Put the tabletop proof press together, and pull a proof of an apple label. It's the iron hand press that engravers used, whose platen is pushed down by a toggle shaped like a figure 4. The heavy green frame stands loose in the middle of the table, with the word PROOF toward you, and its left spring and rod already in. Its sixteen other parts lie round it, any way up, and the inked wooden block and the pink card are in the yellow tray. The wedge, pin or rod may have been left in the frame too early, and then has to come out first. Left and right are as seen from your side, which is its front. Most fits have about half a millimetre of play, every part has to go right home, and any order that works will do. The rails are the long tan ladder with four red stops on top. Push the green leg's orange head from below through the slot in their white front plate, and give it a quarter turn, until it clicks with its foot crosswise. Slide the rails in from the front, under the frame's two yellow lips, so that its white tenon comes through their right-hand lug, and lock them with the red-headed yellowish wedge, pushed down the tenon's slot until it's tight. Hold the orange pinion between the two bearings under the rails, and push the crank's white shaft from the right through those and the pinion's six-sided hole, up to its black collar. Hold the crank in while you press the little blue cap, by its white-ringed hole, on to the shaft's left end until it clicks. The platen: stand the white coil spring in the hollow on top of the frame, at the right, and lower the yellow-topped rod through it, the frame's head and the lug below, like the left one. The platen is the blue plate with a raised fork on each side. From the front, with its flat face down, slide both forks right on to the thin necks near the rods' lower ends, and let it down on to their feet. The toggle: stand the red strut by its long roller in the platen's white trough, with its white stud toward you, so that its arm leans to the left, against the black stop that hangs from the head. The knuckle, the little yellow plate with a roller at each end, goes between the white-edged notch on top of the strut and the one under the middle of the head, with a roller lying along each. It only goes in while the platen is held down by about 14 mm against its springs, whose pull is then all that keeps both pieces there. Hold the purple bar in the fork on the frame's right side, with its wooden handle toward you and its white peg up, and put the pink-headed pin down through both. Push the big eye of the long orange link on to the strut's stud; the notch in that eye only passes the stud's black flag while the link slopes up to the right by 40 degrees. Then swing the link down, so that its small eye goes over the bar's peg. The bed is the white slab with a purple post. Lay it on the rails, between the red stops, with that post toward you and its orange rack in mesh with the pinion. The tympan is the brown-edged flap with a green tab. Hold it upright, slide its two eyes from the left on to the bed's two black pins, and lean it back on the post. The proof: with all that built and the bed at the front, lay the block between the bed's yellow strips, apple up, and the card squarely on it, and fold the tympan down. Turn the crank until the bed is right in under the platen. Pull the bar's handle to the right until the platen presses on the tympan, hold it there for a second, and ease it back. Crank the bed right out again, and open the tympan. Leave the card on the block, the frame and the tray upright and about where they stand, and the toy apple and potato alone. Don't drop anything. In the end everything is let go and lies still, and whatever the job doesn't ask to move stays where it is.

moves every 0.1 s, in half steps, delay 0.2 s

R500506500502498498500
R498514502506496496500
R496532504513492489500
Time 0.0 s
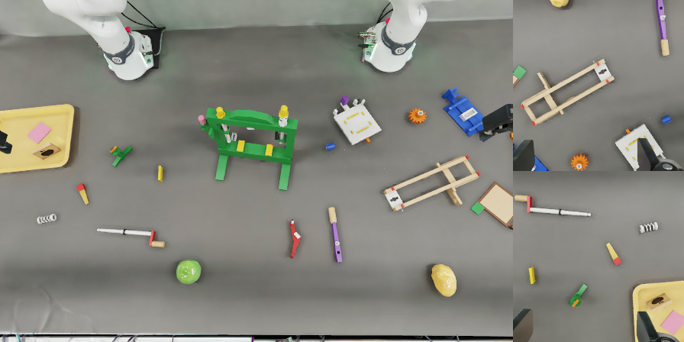C572 R347649318498600500400498501084e355598435 L617646317495600501401495510084e620597433

R496548506519486483500
R494566506528480474500
R492576503532478468500
R492580499534476466500
R492580496534476464500
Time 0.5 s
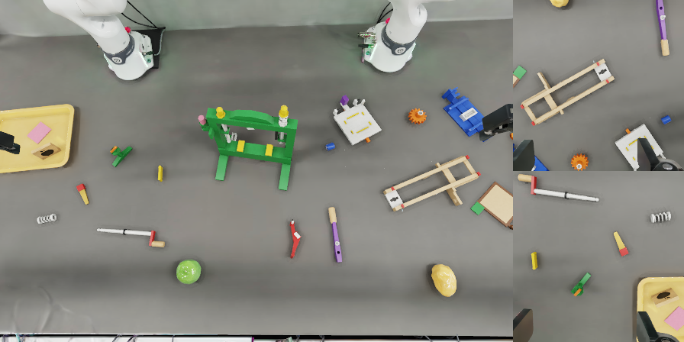C572 R346657320504599511400505495084e354600430 L617646317495600501401495510084e620597433

R496574498532476462460
R498568502533478460460
R497558508531480458460
R499552512529480456471
R501546516527482456487
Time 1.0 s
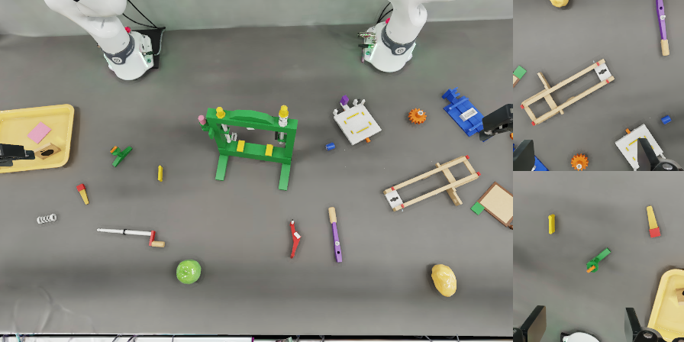C572 R344674323521591535405528485059e349608415 L617646317495600501401495510084e620597433

R501544518527484454495
R505540522525486451500
R505538522523490449500
R506534526521494447500
R506530528519496447500
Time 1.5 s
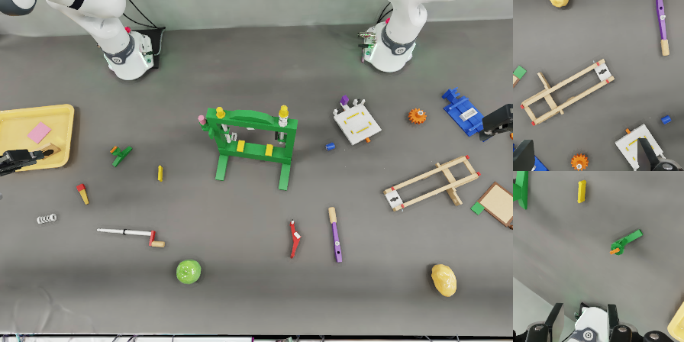C572 R344685329539575554418554484037e343619403 L617646317495600501401495510084e620597433

R506526530516500445500
R508522533514502445500
R510522535510508444500
R514522539508510444500
R517524543503516446500
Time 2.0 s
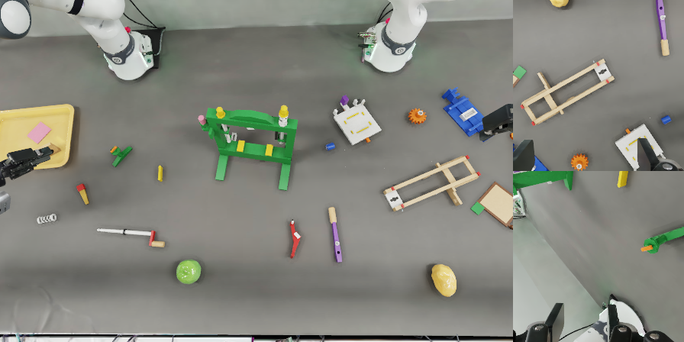C572 R344694336558552563439579491037e335628397 L617646317495600501401495510084e620597433

R521524547501520446500
R523526546495526450500
R525532544491532453500
R525536542485536459500
R527536542480540465500
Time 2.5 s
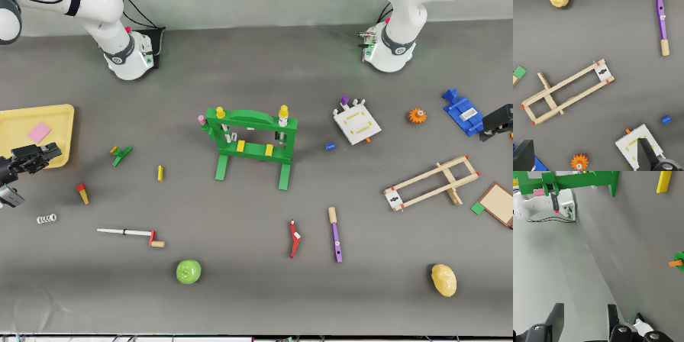C572 R345702342577530557465594498037e327630399 L617646317495600501401495510084e620597433

R527536542474542472500
R527536542469542480500
R526538540465542488500
R524538540460542491500
R522540537458540497500
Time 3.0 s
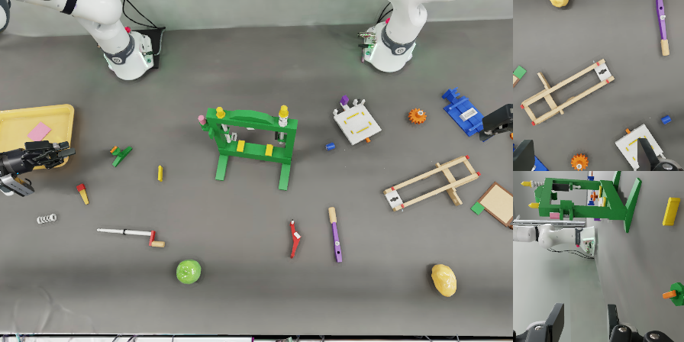C572 R346714348592519535483598491037e322627405 L617646317495600501401495510084e620597433

R518540537456538501500
R516540535455534507500
R512540533455532511500
R510536529453530513500
R508534529453528515500
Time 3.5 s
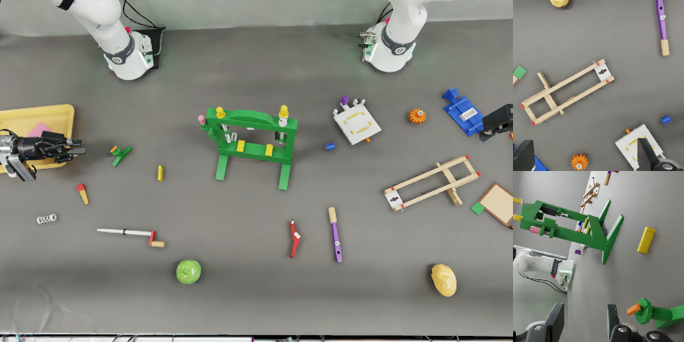C572 R348726353597524510480593469037e322619412 L617646317495600501401495510084e620597433

R506530528453526519500
R502528528453524521500
R502522528452520523500
R500520528452518525500
R500516526452516527500
